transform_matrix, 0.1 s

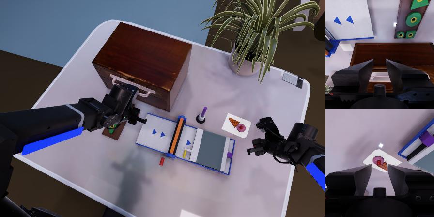R 482 -319 103, 35 21 -91, -51 86 0, 32. L 426 184 168, 49 -4 -87, 9 100 0, 27. Camera 225 -25 803, 36 14 -92, 32 -95 -2
right matrix: -0.784 -0.513 0.350 0.482 -0.470 0.858 0.207 -0.319 -0.406 -0.002 -0.914 0.103; gripper: 0.032
left matrix: -0.866 0.089 0.492 0.426 0.077 0.996 -0.044 0.184 -0.494 -0.001 -0.870 0.168; gripper: 0.027

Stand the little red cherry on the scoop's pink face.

right matrix: -0.778 -0.519 0.354 0.481 -0.471 0.855 0.218 -0.317 -0.416 0.003 -0.909 0.107
left matrix: -0.866 0.090 0.492 0.426 0.078 0.996 -0.044 0.184 -0.494 0.001 -0.869 0.168; gripper: 0.028
